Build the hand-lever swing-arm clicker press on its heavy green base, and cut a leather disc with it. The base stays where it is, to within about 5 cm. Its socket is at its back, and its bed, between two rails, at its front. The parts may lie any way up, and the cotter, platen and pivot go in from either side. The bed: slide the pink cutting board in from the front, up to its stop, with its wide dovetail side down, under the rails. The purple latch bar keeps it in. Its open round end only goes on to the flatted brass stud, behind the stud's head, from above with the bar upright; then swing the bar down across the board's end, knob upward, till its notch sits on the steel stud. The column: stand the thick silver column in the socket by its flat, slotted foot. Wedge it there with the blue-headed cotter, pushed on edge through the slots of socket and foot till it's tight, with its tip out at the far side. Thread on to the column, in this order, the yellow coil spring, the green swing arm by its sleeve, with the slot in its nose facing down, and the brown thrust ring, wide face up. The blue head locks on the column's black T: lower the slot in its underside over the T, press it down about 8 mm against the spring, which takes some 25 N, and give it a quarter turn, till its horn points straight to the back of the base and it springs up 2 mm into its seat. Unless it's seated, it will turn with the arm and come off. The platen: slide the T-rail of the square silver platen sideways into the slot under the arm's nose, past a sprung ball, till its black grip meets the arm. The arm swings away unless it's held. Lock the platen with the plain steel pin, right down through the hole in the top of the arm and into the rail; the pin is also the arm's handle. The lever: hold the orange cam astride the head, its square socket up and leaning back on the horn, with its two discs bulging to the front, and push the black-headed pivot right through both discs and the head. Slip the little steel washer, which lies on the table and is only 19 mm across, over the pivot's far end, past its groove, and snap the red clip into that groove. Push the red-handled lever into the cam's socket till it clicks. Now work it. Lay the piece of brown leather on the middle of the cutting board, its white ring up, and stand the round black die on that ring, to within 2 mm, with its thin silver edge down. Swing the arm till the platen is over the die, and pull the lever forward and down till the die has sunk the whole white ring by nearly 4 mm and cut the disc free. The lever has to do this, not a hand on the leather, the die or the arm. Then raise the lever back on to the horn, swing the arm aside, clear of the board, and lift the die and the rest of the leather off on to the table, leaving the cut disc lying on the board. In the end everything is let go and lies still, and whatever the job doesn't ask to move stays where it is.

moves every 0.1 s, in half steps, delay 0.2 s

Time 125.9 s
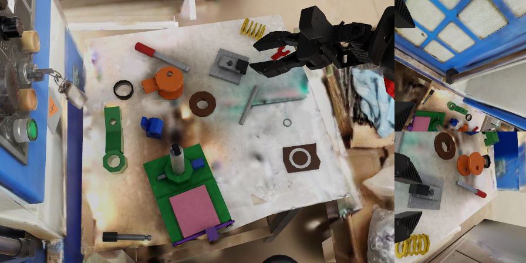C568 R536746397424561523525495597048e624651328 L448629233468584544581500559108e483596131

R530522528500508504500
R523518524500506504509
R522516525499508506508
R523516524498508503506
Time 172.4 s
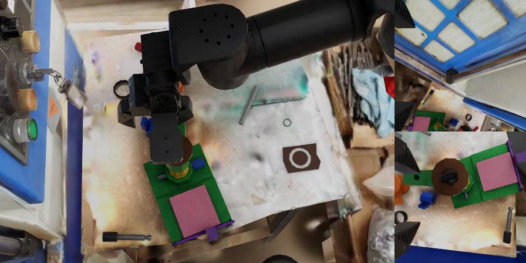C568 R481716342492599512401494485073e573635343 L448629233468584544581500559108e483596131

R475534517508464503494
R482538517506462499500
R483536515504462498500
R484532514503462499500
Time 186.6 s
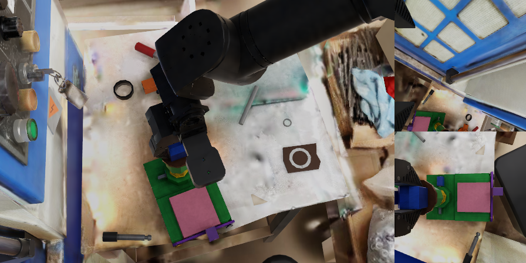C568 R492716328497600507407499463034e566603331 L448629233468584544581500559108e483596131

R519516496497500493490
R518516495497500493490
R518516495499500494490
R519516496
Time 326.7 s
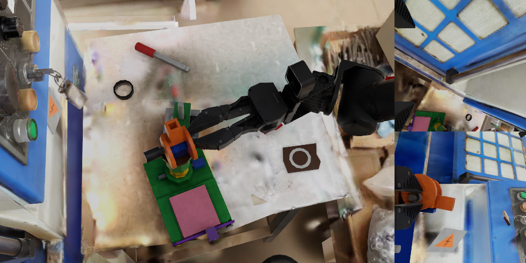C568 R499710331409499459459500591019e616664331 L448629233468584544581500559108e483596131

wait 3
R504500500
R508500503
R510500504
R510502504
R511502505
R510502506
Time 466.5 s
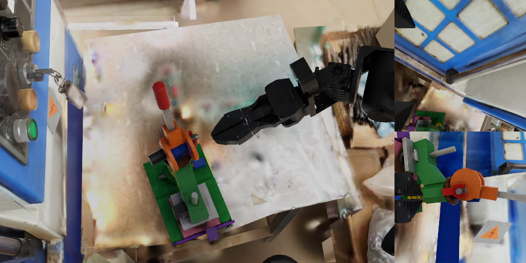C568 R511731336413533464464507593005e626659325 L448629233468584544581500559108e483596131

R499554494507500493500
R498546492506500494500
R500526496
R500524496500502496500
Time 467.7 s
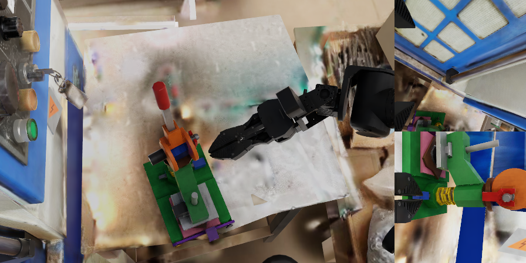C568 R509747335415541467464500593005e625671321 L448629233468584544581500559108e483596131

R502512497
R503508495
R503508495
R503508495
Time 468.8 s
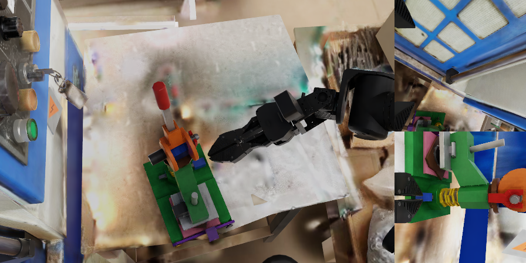C568 R509749334415542467464500593005e625673320 L448629233468584544581500559108e483596131

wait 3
R493506493501500498496
R483508489
R483502489
R485498493
R484498495
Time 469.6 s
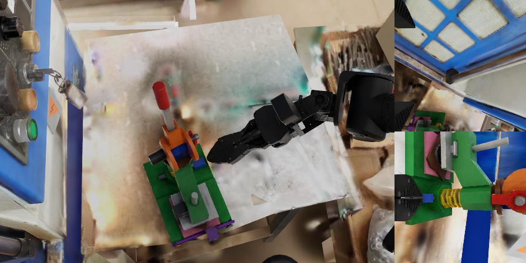C568 R508750333416543467464500593000e624673320 L448629233468584544581500559108e483596131

R487498494
R487496494
R486496492
R488496493
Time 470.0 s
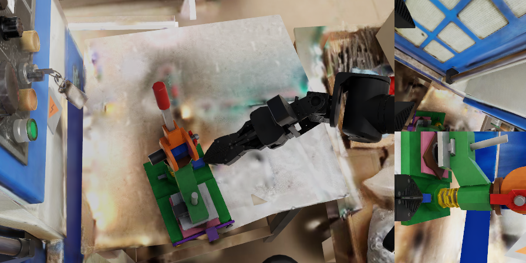C568 R506750333416543467464500593000e624674320 L448629233468584544581500559108e483596131

R485494490
R481492488
R484492488
R500500500500500500500
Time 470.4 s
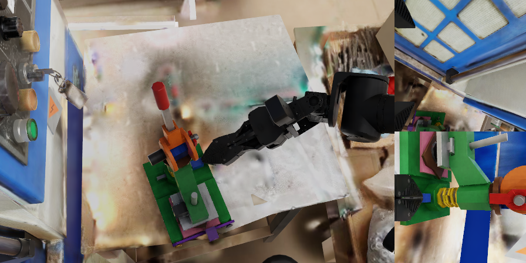C568 R506750333416543467464500593000e624674320 L448629233468584544581500559108e483596131

R500500500
R507506504
R505504503
hold
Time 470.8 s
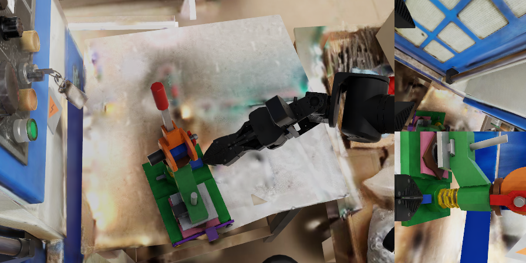C568 R506750333416543467464500593000e624674320 L448629233468584544581500559108e483596131

hold
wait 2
R512470489502504489514
R527440476504510482507
R523426453509510475518
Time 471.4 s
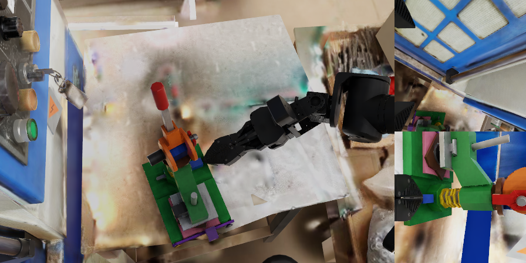C568 R508749332416546470467502594002e623665323 L448629233468584544581500559108e483596131

R517438428509510468513
R515440415506510464519
R517444416507512462512
R506438423508512465508
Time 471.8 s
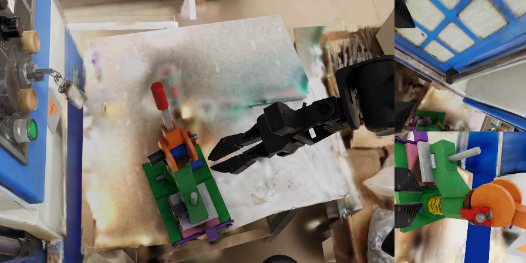C568 R511735323425564482478502598021e618632330 L448629233468584544581500559108e483596131

R494434427509512468500
R467434437512512470500
R448438439512510470500
R458460457507500485500
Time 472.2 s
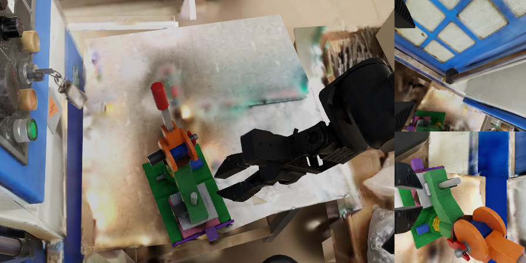C568 R512725311444583496494500600028e605609330 L448629233468584544581500559108e483596131

R479484477504492498500
R499500494
R498498499
R498496499
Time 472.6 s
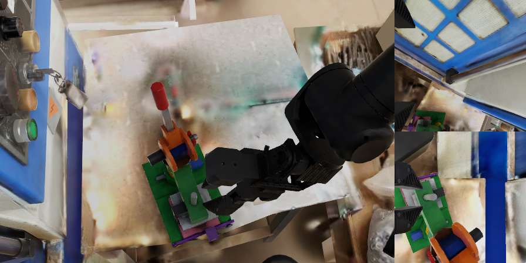C568 R507721306450587499494498600028e595602330 L448629233468584544581500559108e483596131

R498496499
R498496499
R498498499
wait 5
R485500498
R476502497
R474502500
R481502500
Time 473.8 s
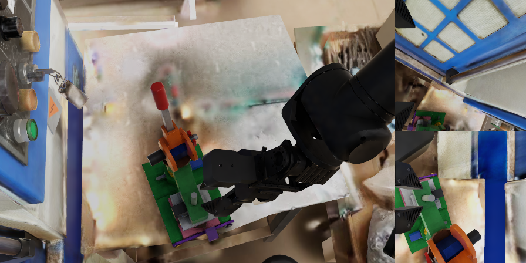C568 R505721305450587499494498600028e593602330 L448629233468584544581500559108e483596131

R487500501
R487500501e496508507
R486500500e493510507
R486500500
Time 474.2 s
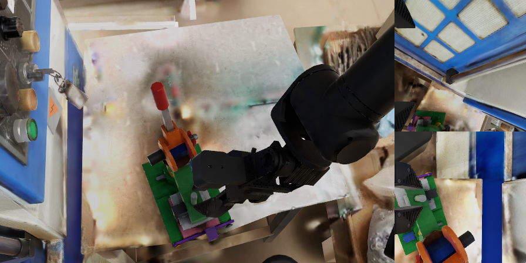C568 R502721305451587499494498600028e589602331 L448629233468584544581500559108e483596131

R487500501
R490500501
R492500502
R494500501
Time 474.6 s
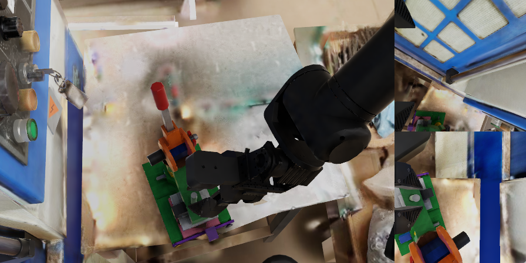C568 R500721305451587499494498600028e587603332 L448629233468584544581500559108e483596131

R496498502
hold
hold
hold
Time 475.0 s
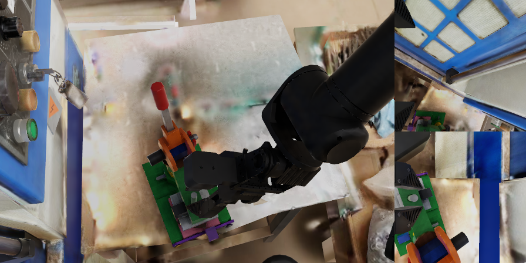C568 R499721305451587499494498600028e586603332 L448629233468584544581500559108e483596131

R497498501502500501472
R497498501502500501472
R498500499500500500482
R501500498500498500490
R501500498499498502490
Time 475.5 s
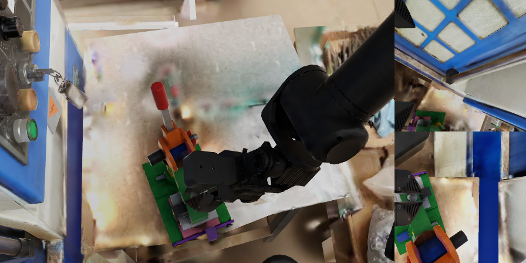C568 R499721305450587499494497600012e586603332 L448629233468584544581500559108e483596131

R500500500500500500490
hold
hold
hold
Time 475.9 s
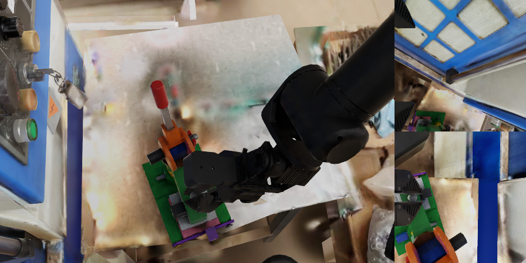C568 R499721305450587499493497600012e587603332 L448629233468584544581500559108e483596131

hold
R512500507500496500490
R524498515500494500490
R532498520500494500490
R534498521500494500490
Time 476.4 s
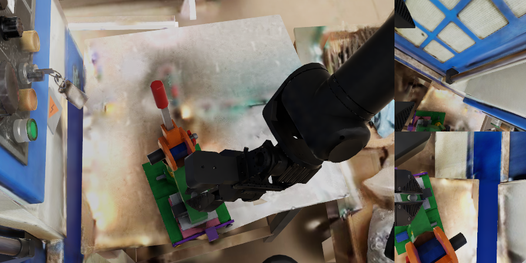C568 R501721306450587497490497599012e590603331 L448629233468584544581500559108e483596131

R532500525500494500490
R529502530500494500490
R528502531500494500490
R526502533501494498490e549514490
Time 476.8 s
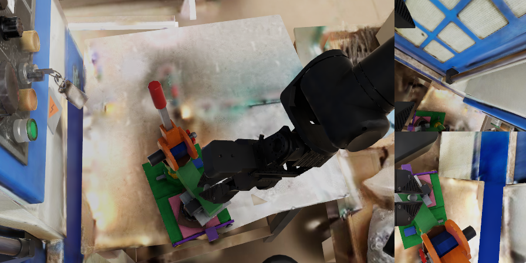C568 R506720310450586494484498599012e600605329 L448629233468584544581500559108e483596131

R529500549501492498490e552516488
R528498560500488500490
R523500573500488500490
R515502578502488501490
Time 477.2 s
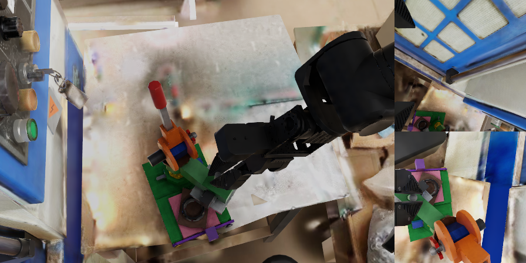C568 R512720317451586489475498597012e608607327 L448629233468584544581500559108e483596131

R508502552
R498500544502496501490
R494500539500492500490
R490500546502492501490
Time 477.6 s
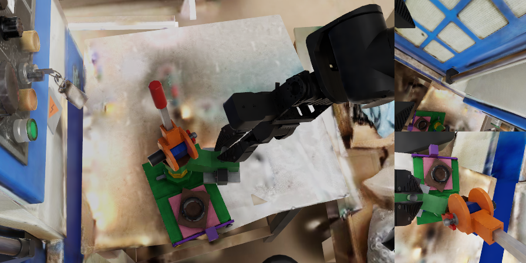C568 R513720327452586485467498595012e611608326 L448629233468584544581500559108e483596131

R493498526
R492498521500496500490
R490498520
R492498521502496501490e500514507
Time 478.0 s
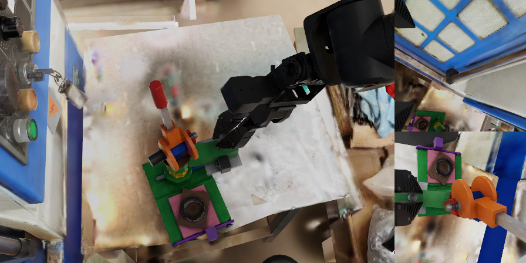C568 R513720333453587483463498593012e610609328 L448629233468584544581500559108e483596131

R497498505502498501490e508512503
R500498496502502501490
R501498491
R503500488499504502490
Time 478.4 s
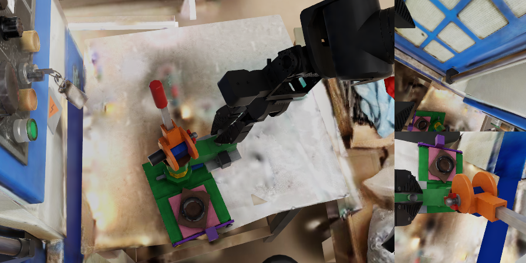C568 R512720335453587484462497593012e610611329 L448629233468584544581500559108e483596131

R505500484
R505500484497502501490
R503502488
R503502492
